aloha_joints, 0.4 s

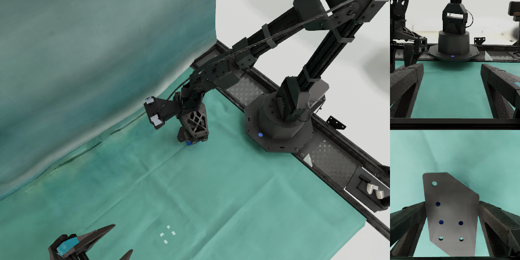R joints -37 -6 49 6 38 -20, 156 -228 65, 5 19 -98, 93 -36 -2, 47. L joints 3 7 64 4 -81 -2, 12 71 207, 0 -98 17, -100 0 1, 56. Camera -112 -27 724, 34 -30 -89, -67 -74 -1
[0.046, 0.122, 1.125, 0.063, -1.421, -0.033, 0.99, -0.639, -0.110, 0.847, 0.112, 0.656, -0.346, 0.83]

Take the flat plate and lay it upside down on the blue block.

[0.046, 0.122, 1.125, 0.063, -1.421, -0.033, 1.00, -0.647, -0.076, 0.868, 0.145, 0.600, -0.384, 0.60]
